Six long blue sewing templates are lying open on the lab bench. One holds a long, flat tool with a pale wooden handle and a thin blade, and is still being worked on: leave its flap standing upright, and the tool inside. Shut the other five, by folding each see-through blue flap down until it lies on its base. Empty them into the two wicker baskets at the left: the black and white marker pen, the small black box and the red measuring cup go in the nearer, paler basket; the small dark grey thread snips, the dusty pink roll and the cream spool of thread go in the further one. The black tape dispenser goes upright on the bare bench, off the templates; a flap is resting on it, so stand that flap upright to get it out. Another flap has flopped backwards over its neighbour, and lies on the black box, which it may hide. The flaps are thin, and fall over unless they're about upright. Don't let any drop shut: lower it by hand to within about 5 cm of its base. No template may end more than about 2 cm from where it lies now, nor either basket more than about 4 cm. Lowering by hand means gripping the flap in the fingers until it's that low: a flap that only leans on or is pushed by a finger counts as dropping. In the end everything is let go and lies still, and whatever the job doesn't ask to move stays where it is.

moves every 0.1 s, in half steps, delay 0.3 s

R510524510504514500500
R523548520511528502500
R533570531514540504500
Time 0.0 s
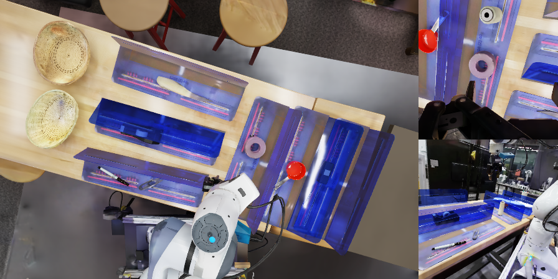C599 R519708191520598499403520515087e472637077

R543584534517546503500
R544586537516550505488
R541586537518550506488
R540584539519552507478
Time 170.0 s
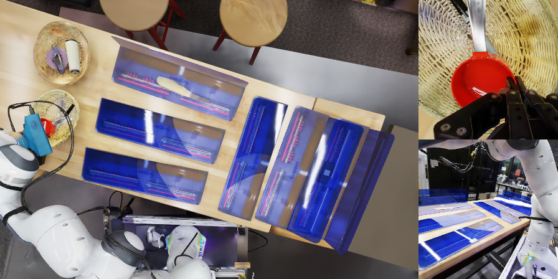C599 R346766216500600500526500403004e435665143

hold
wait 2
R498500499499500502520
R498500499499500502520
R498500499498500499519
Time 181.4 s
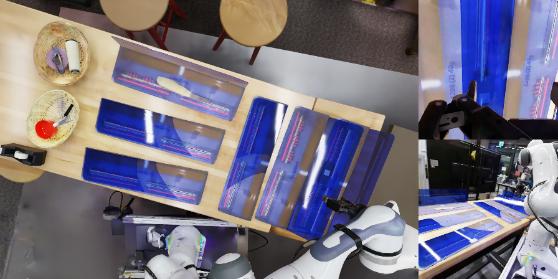C599 R613748163467594509410465527085e521661128

R520514514
R519516515
R520516514
R522518515
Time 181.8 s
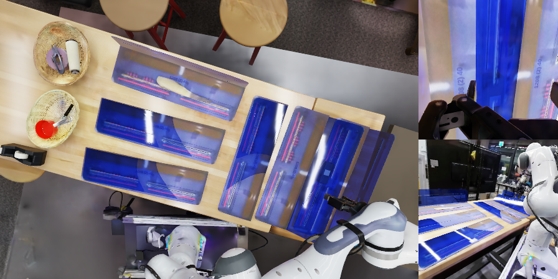C599 R615751163466594509410465527085e524665129

R524520514
R524514514
R524510514
R525504517503502495500
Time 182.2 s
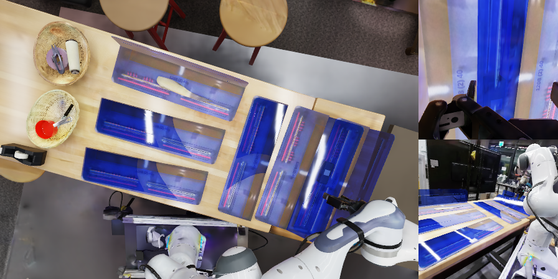C599 R615754163465593508411464527085e525666130

R525502517503502495500
R525500517504502493500
R525502517503502495500
R520502514
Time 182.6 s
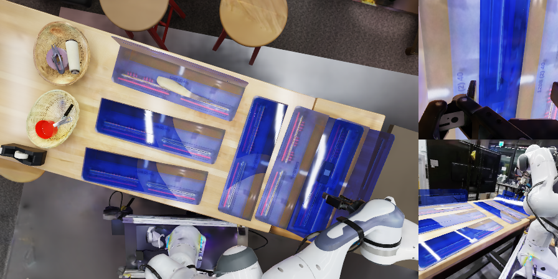C599 R615755163465593508411464527085e526666130

R516502509
R509502505
R503502502
hold
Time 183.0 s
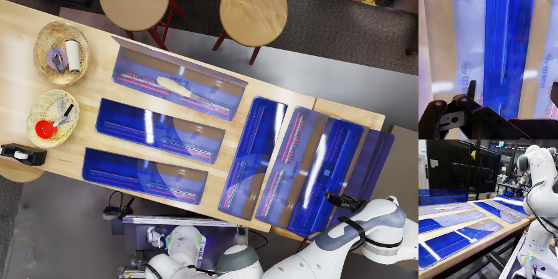C599 R618755164466594510410465527085e526667130

hold
hold
hold
hold
